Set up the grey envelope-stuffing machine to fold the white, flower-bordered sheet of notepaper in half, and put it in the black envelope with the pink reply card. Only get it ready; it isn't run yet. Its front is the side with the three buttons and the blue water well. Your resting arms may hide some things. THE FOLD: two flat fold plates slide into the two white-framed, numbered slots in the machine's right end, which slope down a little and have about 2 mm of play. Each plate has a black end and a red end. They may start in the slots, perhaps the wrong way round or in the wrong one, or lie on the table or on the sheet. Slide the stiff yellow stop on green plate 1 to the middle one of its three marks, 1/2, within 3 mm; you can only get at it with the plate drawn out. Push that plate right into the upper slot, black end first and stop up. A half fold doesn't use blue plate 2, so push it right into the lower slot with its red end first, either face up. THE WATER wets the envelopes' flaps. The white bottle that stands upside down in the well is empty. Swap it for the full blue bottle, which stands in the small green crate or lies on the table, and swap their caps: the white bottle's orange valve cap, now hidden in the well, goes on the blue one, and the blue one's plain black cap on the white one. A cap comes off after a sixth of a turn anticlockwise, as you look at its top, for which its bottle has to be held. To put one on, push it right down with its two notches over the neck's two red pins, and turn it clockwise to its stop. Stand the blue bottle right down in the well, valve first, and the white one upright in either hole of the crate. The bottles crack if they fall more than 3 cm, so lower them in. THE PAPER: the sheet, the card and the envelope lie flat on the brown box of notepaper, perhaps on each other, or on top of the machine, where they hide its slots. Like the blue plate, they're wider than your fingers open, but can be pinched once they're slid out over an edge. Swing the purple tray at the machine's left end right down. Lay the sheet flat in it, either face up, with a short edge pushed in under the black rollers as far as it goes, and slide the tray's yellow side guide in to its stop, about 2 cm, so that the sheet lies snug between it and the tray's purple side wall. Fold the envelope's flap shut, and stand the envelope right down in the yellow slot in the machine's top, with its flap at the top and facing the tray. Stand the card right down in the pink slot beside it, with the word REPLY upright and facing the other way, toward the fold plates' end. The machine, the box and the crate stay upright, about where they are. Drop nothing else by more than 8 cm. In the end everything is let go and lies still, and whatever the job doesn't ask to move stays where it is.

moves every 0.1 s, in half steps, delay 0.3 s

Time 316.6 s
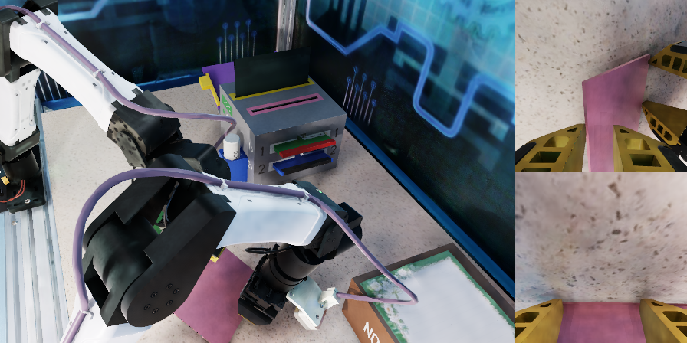C542 R504663350467593518457502410055 L485649360534593484583462459018

R493516508 L514498492495500494500
R493516508 L514498492495500494500
R493516508 L514498492497500492500
R493516508 L512498493497500492500
R493516508 L514498492497500492500
R493516508 L513498491497500492500
R493516508 L513498491495500494500
R493516508 L513498491495500494500
R493516508 L515494489495500494500
R493516508 L517490490497500492500
R493516508 L521486487497500492500
R493516508 L522484486498500494500
R492516506 L521486487
R490516507 L517494490
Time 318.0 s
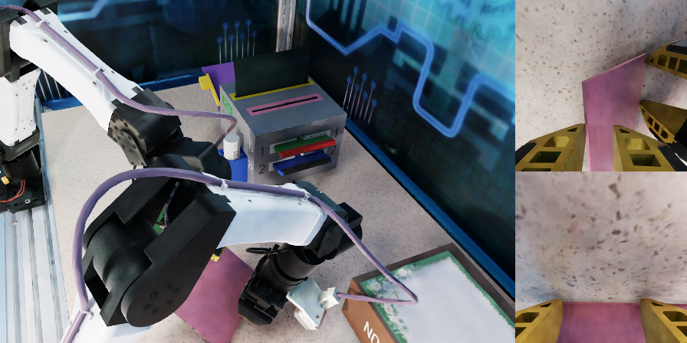C542 R504663350467593518457502410055 L486648359535592483583461459018

R490516507496494501500 L508506494
R489516508496494501500 L500514497
R489516508496494501500 L497518500505500506500
R489516508496494501500 L494520502504500509500
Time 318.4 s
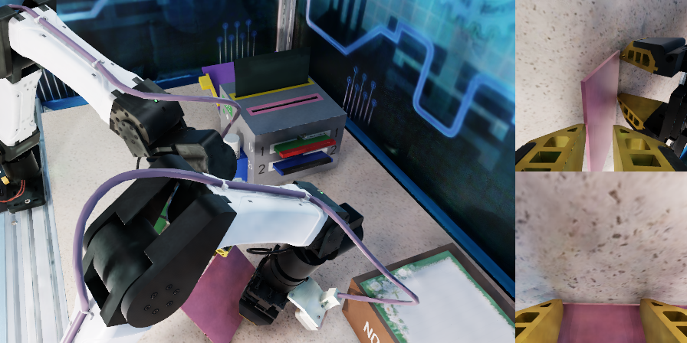C542 R505663350468593518457502410055 L491642357539590480581456461018

R489516508496494501500 L491522504505500511500
R489516508496494501500 L486526505507500512500
R489516508496494501500 L484528509508500514500
R489516508496494501500 L481528511509500516500
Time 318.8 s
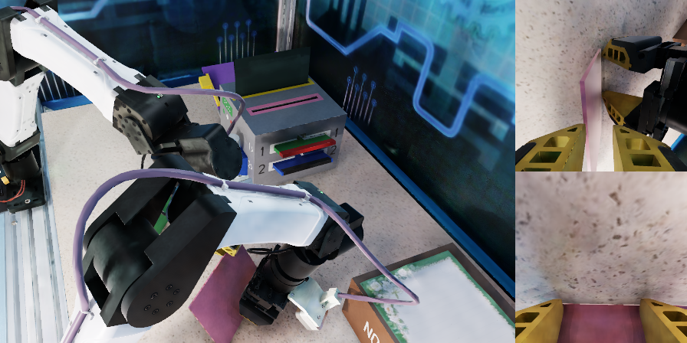C542 R505663350468593518457502410055 L494640355542588478579452462018

R489514508496494501500 L473532515510500517500
R488516507496494501500 L467536516511500519500
R489516508496494501500 L463540520511500519500
R489516508496494501500 L461540521513500521500
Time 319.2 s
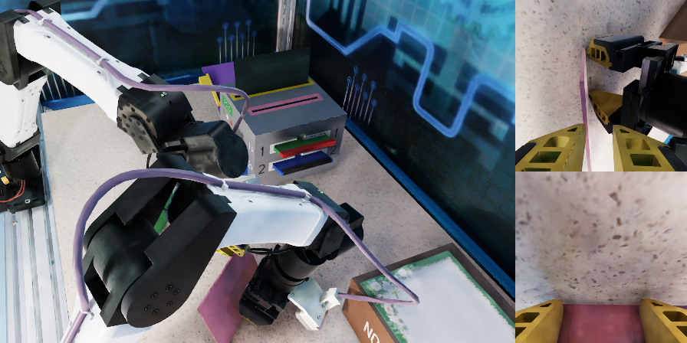C542 R505663350468593518457502410055 L497638353545587477578450463018

R489516508496494501500 L461540521513500521500
R489516508496494501500 L461540521513500521500
R489516508496494501500 L463540520511500519500
R489514508496494501500 L463538520511500519500
R489516508496494501500 L466536518510500517500
R489516508496494501500 L467534516510500517500
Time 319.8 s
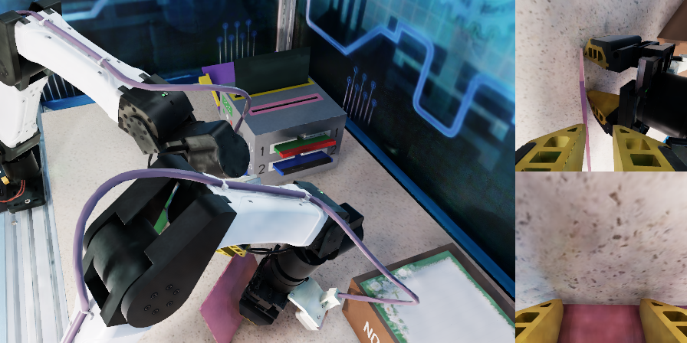C542 R505663350468593518457502410055 L497638353544587477578450462018

R489516508496494501500 L469534515509502516500
R489516508496494501500 L472532516509500516500
R489516508496494501500 L475530513508500514500
R489514508496494501500 L475530513508500511500
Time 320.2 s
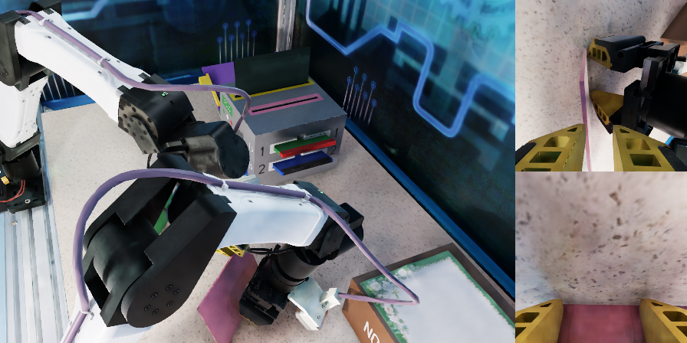C542 R505663350468593518457502410055 L496638354543588478579452462018

R489516508496494501500 L478528511507500510500
R489516508496494501500 L482526509507500510500
R489516508496494501500 L483526510507500510500
R489516508496494501500 L484526509506500508500
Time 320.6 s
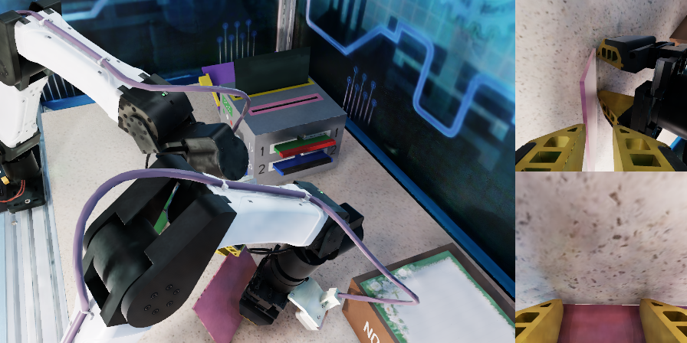C542 R505663350468593518457502410055 L495639354541589479580454461018

R489516508496494501500 L489522508505500506500
R489514508496494501500 L492520506504500505500
R489516508496494501500 L495518504
R487516509496494501500 L497514502
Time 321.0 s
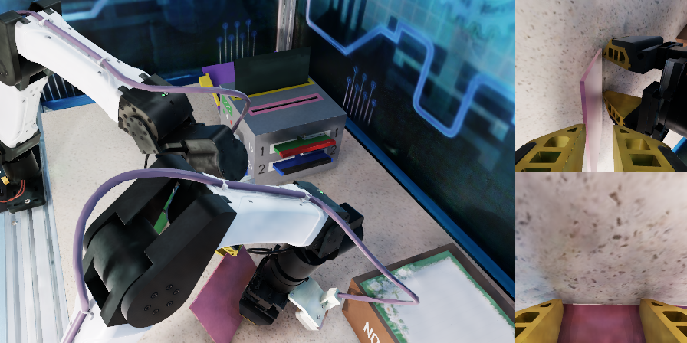C542 R505663350468593518457502410055 L493640355538590480581457461018

R489516508496494501500 L500512500
R489516508496494501500 L504508499
R489516508496494501500 L508504497
R489516508496494501500 L511502495
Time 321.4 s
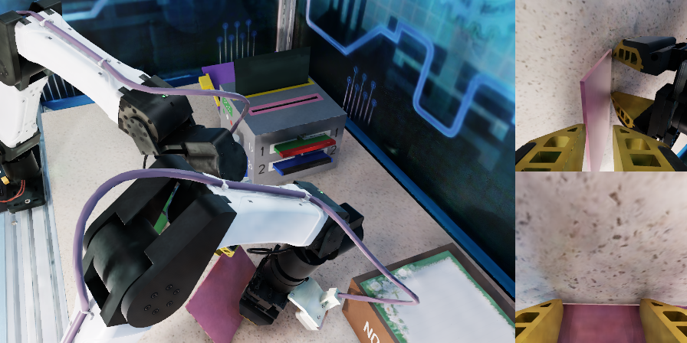C542 R505663350468593518457502410055 L491642356535592482583460460018

R489516508496494501500 L512500493498500494500
R489516508496494501500 L512498493498500494500
R489516508496494501500 L515498494498500494500
R489516508496494501500 L515498494497500492500
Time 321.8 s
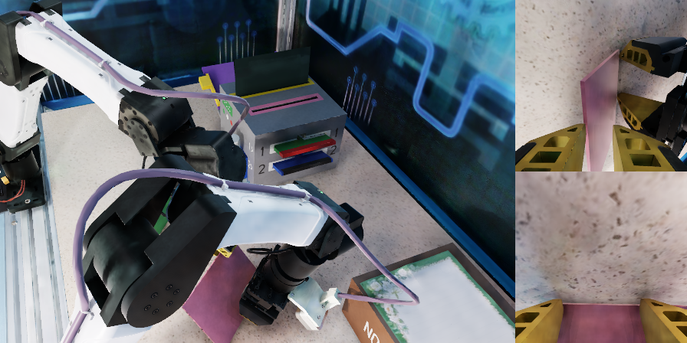C542 R505663350468593518457502410055 L491643357534592482583462460018

R489516508496494501500 L515498494498500494500
R489516508496494501500 L518494491497500492500
R489514508496494501500 L522492489497500492500
R488516507496494501500 L525488487497500492500
R489516508496494501500 L528486484497500492500
R489516508496494501500 L534480482496500491500
R489516508496494501500 L536478481495500489500
R489516508496494501500 L539476479493500488500
R489516508496494501500 L542474479495500486500
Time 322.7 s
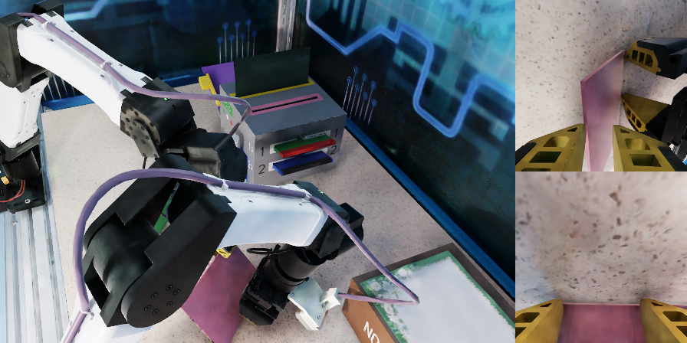C542 R505663350468593518457502410055 L490643357532593484584464459018

R489516508496494501500 L545474477494500485500
R487516509496494501500 L547474476494500485500
R486516508497494502500 L547476476494500485500
R486516508497494502500 L545478477492500486500
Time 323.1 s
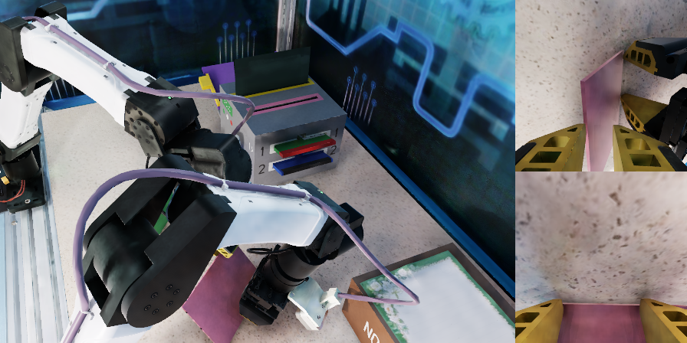C542 R505663350468593518457502410055 L491642356531594485584466459018

R486516508497494502500 L542482479493500488500
R486516508497494502500 L537486483495500489500
R486516508497494502500 L529490486496502491500
R486516508497494502500 L522496489498502494500
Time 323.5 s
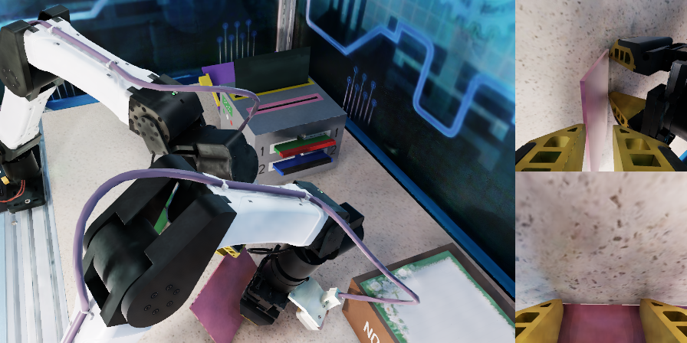C542 R505663350468593518457502410055 L495640355533593483583462460018

R486516508497494502500 L518498491
R486516508497494502500 L516498491
R486516508497494502500 L512500493
R486516508497494502500 L512500493
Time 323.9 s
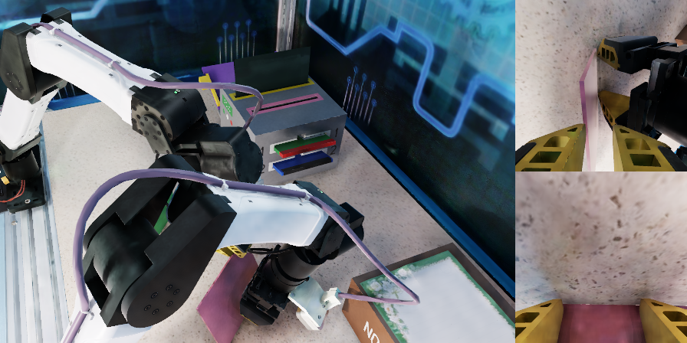C542 R505663350468593518457502410055 L497638353535592482583460460018

R486516508497494502500 L511502495
R486516508497494502500 L508504497
R486516508497494502500 L506504498
R486516508497494502500 L506504498
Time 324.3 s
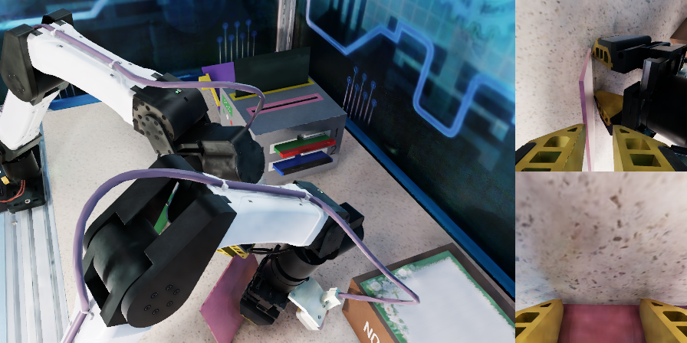C542 R505663350468593518457502410055 L498638353536591482582459460018

R486516508497494502500 L506504498
R484516509497494502500 L506504498
R484516509497494502500 L506504498
R486516508497494502500 L506504498
R486516508497494502500 L506504498
R486516508497494502500 L506504498
R484516509497494502500 L506504498
R486516508499494506500 L506504498
R488516507502494509500 L506504498
R488516507501494512500 L506504498
R490516507503494515500 L506504498
R490514507503494515500 L508504497
R492514506506494515500 L511502495
R490514507505494511500 L512502493
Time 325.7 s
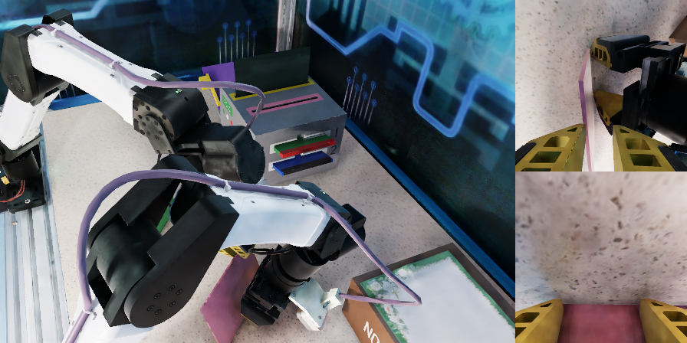C542 R505663350465592518457502410055 L498638353536591481582459459018

R490516507503494508500 L511504495
R490516507501494504500 L506506498
R490516507500494503500 L503506500
R490516507500494503500 L500508500502500503500
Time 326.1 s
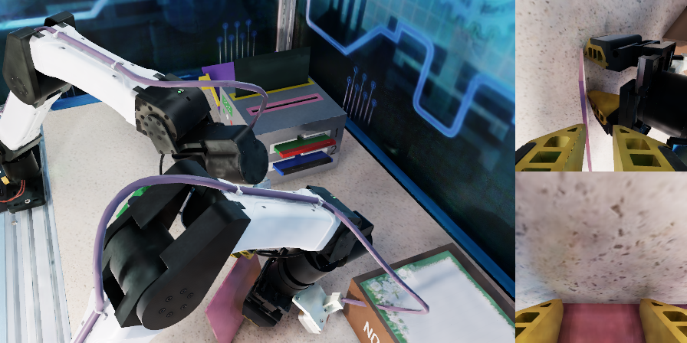C542 R505663350461590521457502410055 L500637352538590480581457460018

R492516506500494503500 L498508501
R492516506500494503500 L497508502
R492516506 L497508502
R492516506 L492508506504500505500
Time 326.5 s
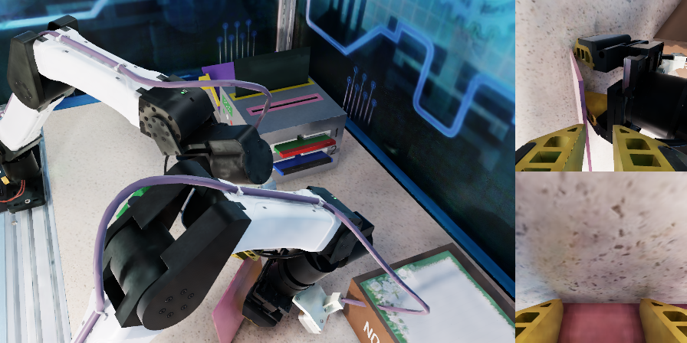C542 R505663350461590521457502410055 L502637351540590480580456460018

R492516506 L486510508505498506500
R492516506 L484510509503498508500
R492516506 L484510509503498508500
R492516506 L485510511505498506500
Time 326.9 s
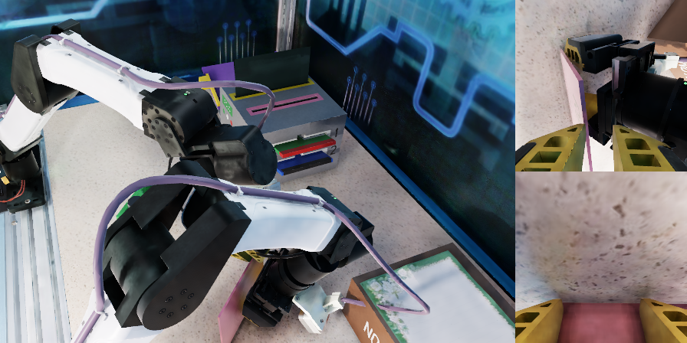C542 R505663350461590521458502410055 L504636350541589479580454461018

R492516506 L484510509505498506500
R492516506 L486510508503498508500
R492516506 L489508508505498506500
R492516506 L489508508505498506500
R492516506 L489508508504498505500
R492516506 L490508510504498505500
R492516506 L490508510504498505500
R492516506 L489508508504498505500
R492516506 L489508508504498505500
R492516506 L489508508504498505500
R492516506 L489508508504498505500
R492516506 L489508508504498505500
R494514505 L489508508502498506500
R497510502500498503500 L490508510502498506500
R498508501 L489508508502498506500
R502506499 L488508507502500506500
R504502499500500500500 L488508507502500506500
R506500498 L488508507504500505500
R510490490 L488508507502500506500
R513480483 L488508507502500506500
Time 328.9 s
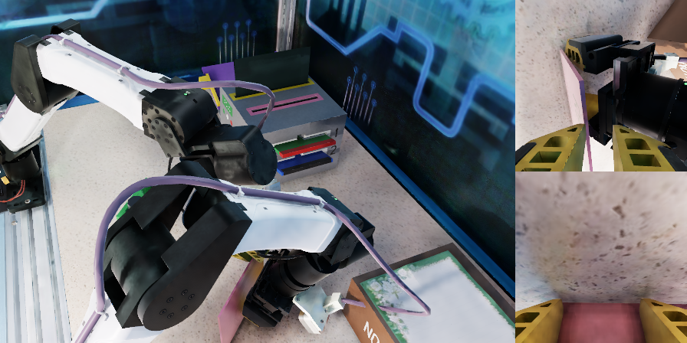C542 R505663350460589521457503410055 L504636350541589479580454461018

R511470465 L488508507502500506500
R510460446 L488508507504500505500
R503446426 L488508507504500505500
R492432412494496499500 L488508507502500506500
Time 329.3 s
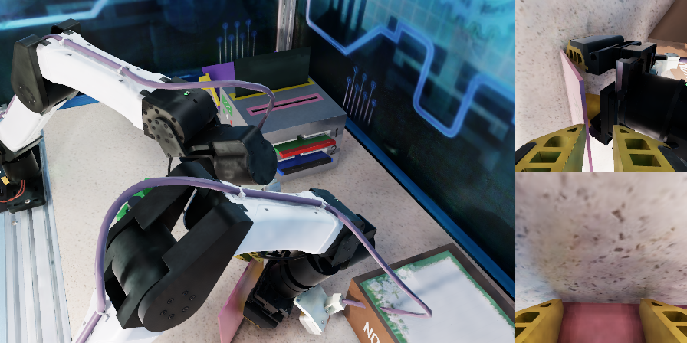C542 R506663349460589522457504410055 L504636350541589479580454461018

R486420406493496498500 L489508505502500506500
R485408409495494496500 L489508505502500506500
R489408417506480481500 L489508505504500505500
R490412423516466468500 L489508505504500505500
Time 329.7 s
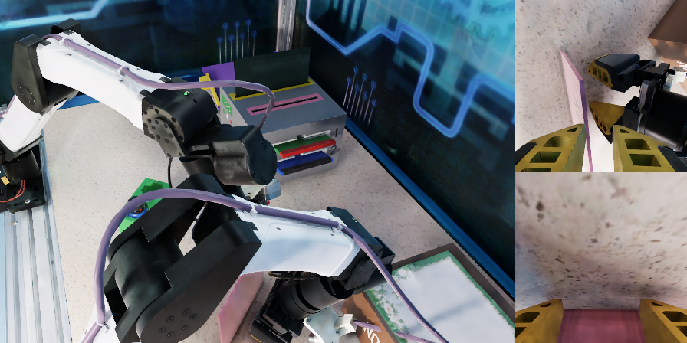C542 R508661338459588523456503410055 L504636350541589479580454461018

R493408419531448448492 L489508505502500506500
R503404419544434431492 L490508507502500506500
R504408430546422414490 L489508505504500505500
R502414449547416406494 L489508505502500506500
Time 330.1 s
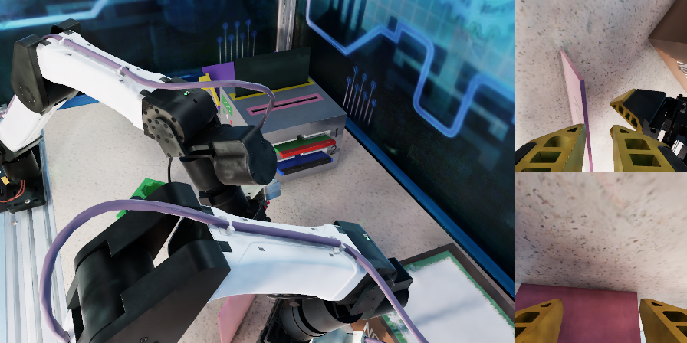C542 R508653327465590526465514407052 L504637350541589479580454461018

R487426475544410398492 L489508505502500506500
R478434494542410395495 L489508505502500506500
R468440511536412390493 L489508505504500505500
R469442522532414385500 L489508505504500505500
